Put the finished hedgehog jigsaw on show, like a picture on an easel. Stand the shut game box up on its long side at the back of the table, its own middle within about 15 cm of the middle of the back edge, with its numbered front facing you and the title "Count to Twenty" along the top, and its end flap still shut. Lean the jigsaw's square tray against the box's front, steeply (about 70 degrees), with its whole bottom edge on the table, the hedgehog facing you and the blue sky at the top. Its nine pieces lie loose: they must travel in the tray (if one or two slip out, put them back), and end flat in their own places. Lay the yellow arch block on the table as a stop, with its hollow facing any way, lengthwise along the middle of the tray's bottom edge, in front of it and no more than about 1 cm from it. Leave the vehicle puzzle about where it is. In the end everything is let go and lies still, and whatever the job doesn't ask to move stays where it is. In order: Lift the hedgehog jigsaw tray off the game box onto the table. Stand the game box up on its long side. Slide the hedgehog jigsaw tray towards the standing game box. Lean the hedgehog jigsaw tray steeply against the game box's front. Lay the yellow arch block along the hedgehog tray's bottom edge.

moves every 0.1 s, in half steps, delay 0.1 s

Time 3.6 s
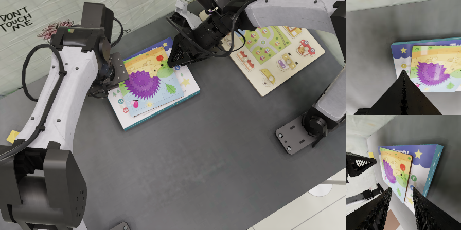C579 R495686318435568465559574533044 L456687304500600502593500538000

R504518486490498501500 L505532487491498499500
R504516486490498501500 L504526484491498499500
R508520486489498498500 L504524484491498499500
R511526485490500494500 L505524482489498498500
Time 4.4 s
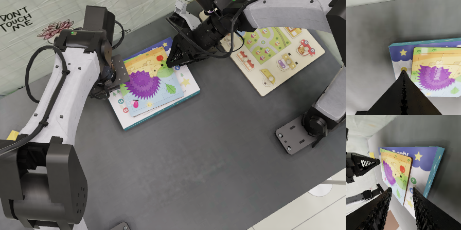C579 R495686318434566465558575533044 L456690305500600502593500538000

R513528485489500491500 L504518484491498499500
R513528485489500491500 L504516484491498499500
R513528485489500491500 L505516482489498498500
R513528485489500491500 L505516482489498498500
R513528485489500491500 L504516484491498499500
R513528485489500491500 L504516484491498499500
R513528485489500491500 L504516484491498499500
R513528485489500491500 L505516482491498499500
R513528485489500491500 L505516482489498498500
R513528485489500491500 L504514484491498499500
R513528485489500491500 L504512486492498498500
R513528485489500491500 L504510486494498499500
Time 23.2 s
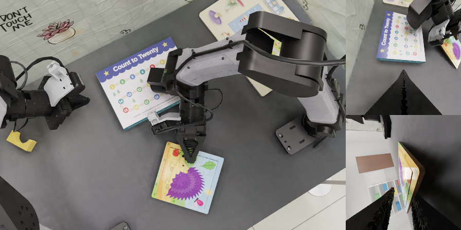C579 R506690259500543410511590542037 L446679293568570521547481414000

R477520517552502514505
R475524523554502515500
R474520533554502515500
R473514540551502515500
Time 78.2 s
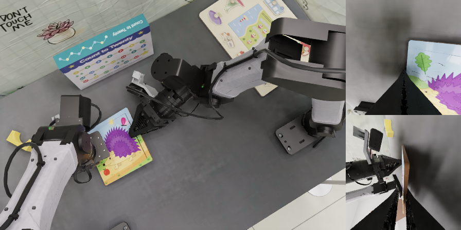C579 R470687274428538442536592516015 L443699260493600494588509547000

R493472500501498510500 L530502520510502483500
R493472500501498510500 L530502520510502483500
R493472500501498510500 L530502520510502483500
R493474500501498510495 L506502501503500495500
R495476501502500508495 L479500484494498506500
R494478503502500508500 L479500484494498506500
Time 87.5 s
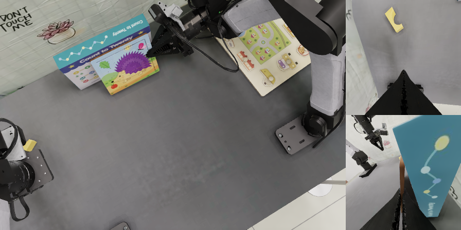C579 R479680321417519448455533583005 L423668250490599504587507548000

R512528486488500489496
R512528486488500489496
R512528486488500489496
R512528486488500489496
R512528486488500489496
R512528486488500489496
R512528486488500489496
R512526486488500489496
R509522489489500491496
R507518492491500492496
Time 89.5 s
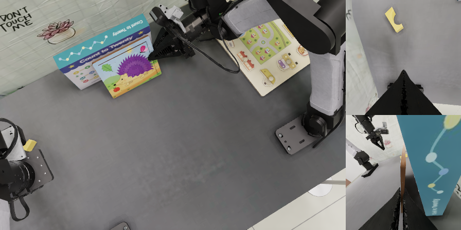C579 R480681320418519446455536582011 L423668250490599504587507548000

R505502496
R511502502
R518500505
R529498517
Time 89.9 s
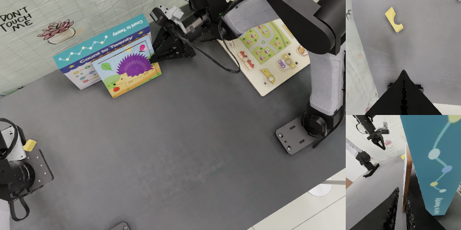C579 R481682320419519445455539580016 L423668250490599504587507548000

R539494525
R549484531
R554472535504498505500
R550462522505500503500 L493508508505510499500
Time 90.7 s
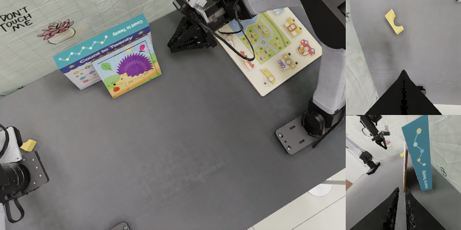C579 R494679326417521448459540582016 L420670250493599508589503545000

R556474500504518477500 L459526555537554500540
R558480499503520474500 L457524558538556501540
R557484501502520473500 L457524558540558502540
R558486499502520473500 L459524559540558502540
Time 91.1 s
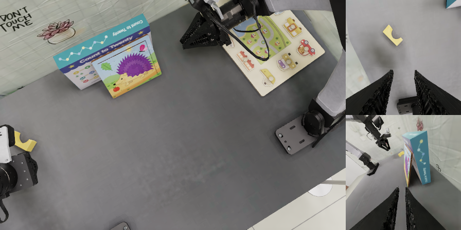C579 R502674326414528457471542586016 L412675255499597524597495525065

R560488500502520473500 L459522559542560503526
R560488500500518472500 L462524559542560503510
R563488499500518472500 L464522558544558504500
R561488498500518472500 L466522559545558505500
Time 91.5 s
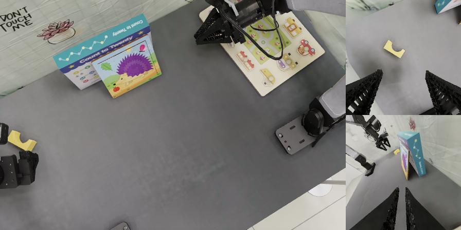C579 R510671328414537465484544588016 L406681260509592537599490501091

R562486496500518472500 L466520559548558505500
R561488494502516473500 L469520558547556506500
R561490491500516472500 L472518557548552509500
R554492490499514474500 L483520550545548510500
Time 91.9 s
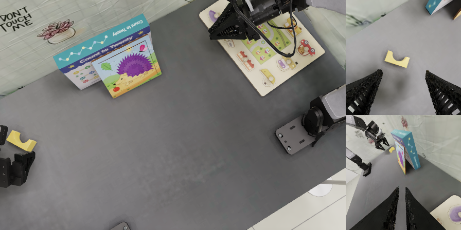C579 R518668330415545474496545589016 L402688265521585548597488478091

R548492488500512477500 L489520542542542508500
R534496489499508481500 L492508534533530507500
R528496491500506484500 L494506531528524507500
R527494493501506487500 L496504528527522506500
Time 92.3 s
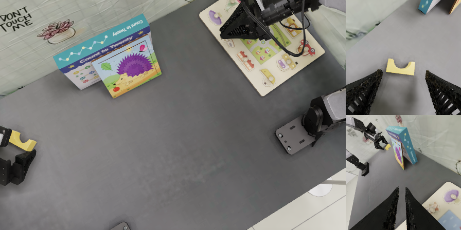C579 R523668329417551477504546589016 L401692269528579554592493462091

R524492495503504488500 L498504524521518503500
R519490495505504491500 L500506521517512503500
R513492494504502493500 L500504521514508504500
R509490496506500494500 L501506522512506503500
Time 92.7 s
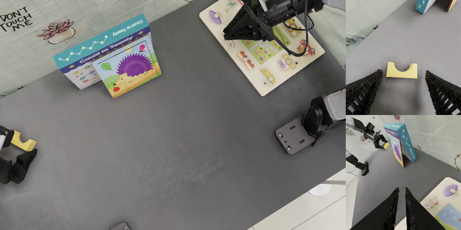C579 R525668329418553478506547588016 L400694270530577556591496458091

R509492496504500493500 L505510519511506502500
R509492496503500495500 L509512517510506499500
R509492496503500495500 L512514516510504499500
R508492498505502496500 L515512513508504498500
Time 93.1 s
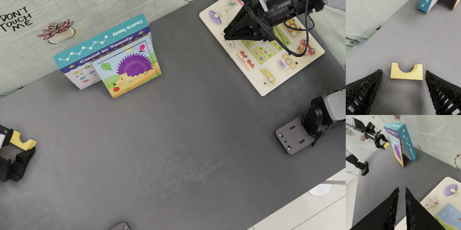C579 R525668329418553478506547588016 L399696271528577558591499458091

R508492498505502496500 L516508512507504495500
R508492498505502496500 L519506511506506494500
R508492498505502496500 L520504509506506494500
R508492498505502496500 L519502511506504494500
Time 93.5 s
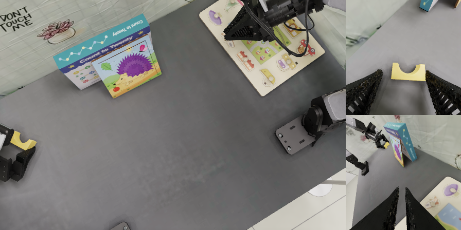C579 R525668329418553478506547588016 L398697271528577558591499458091

R508492498505502496500 L519500511507504495500
R508494498 L519500511507504495500
R506498497 L519500511507506495500
R504502498 L520500509506506494500
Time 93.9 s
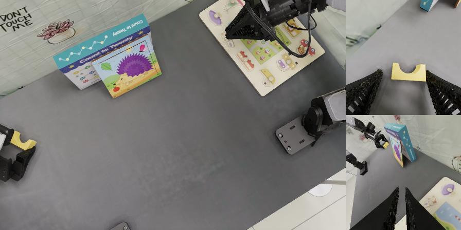C579 R526667329418554480507544589016 L398697272527577558591500458091

L520502509506504494500
L520502509506504494500
L520502509506504494500
L520502509506506494500
L520502509506506494500
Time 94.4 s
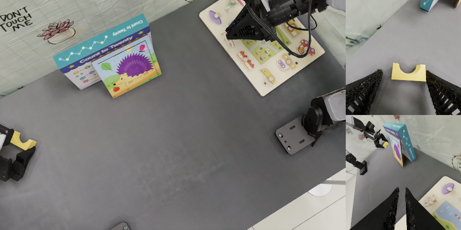C579 R526667329419555480508544589016 L398697272527577558591500458091

L520502509506504494500
L520502509506504494500
L520502509506504494500
L520502509506504494500
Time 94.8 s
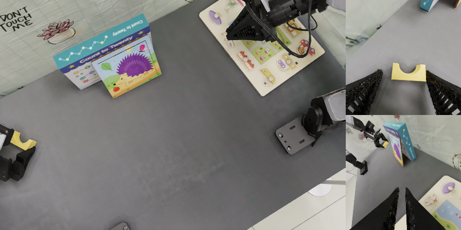C579 R526667328419555480508545589016 L398697272527577558591500458091

L520502509506506494500
L518502508505504496500
L515502506505504496500
L516502504505504496500
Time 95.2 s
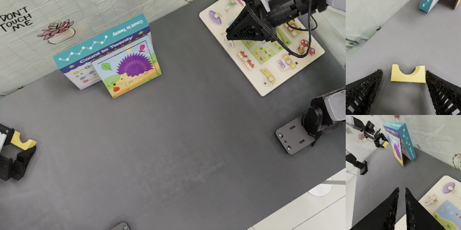C579 R526667328419555480508545589016 L399696272528576559590500457091

L516502504503504495500
L516502504503504495500
L516502504503504495500
L516502504503504495460
L516502504503504495460
L516502504503504495467
L514502504502504497483
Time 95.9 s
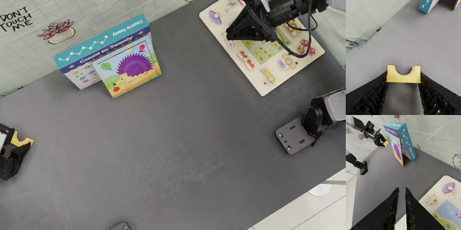C579 R526667328419555480508545589016 L399696272529575559590500457058

L511502502501502498483
L507502500501502498483
L505502499
L505502499
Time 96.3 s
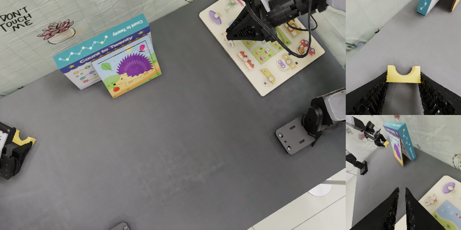C579 R526667328419555480508545589016 L400696273530574560590499456058

L505494499500496500490
L507484500500492500490
L521472503500482500490
L533458507497472501490
L547452518498466503490
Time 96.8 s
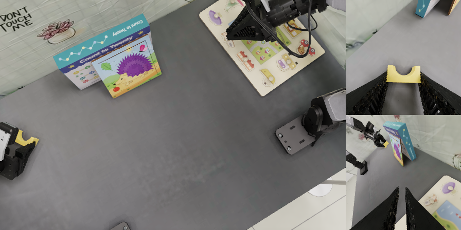C579 R526667328419555480508545589016 L406695272531574560591495459058

L548452530500460507490
L542460531500458507490
L540468535500456507490
L536472537502456508490
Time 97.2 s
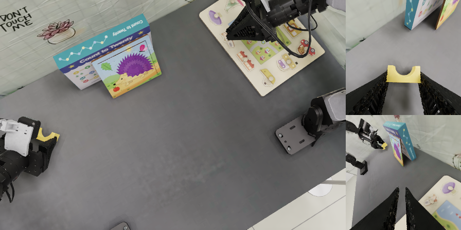C579 R526667328419555480508545589016 L420691275524575562595494470058

L539474541503454511490
L538474543504454509490
L534472545506452510490
L533472547507450511490
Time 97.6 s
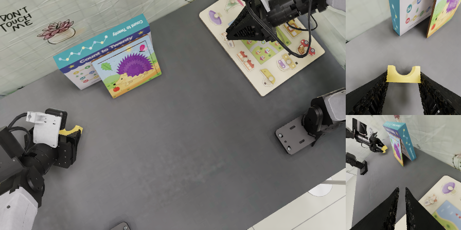C579 R526667328419555480508545589016 L434691279518578560598493480058

L506472538510458510490
L505470540513456510490
L510470543515454511490
L538468550516458512490
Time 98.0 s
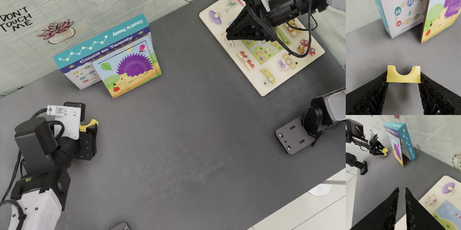C579 R526667328419555480508545589016 L442691281511580559599494490058

L515466543517462510490
L508466546517456510490
L511468553518452508490
L540468562518456508490
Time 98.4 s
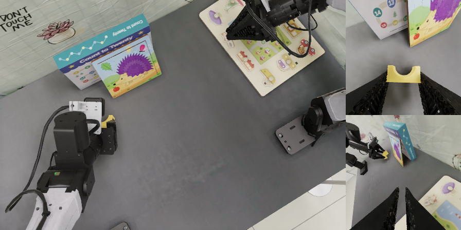C579 R526667328419555480508545589016 L454693283503582557600497499058

L518458561523460508490
L516452569527456506490
L522456570527452506490
L545462574524452507490
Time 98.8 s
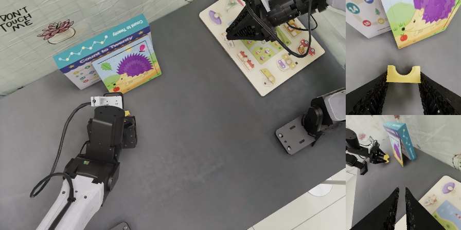C579 R526667328419555480508545589016 L461694286497582557600499508058

L548466574522450506490
L533468567520446505490
L516474556518448505490
L496474539517456507490
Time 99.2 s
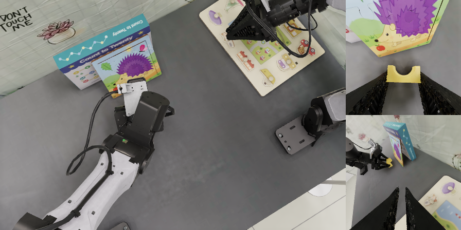C579 R526667328419555480508545589016 L474694295489580558598499521058

L487480534514458508490
L484482537514460508490
L487482539514464508490
L485482535514468508490
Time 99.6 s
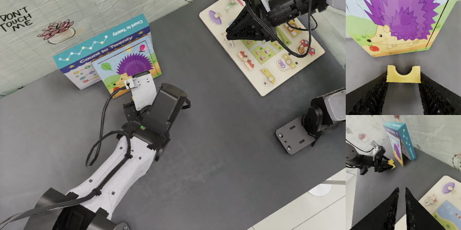C579 R526667328419555480508545589016 L477695298481581556594499534058

L478480531515470511490
L477478528515474511490
L473480526513478510490
L472484525511484509490
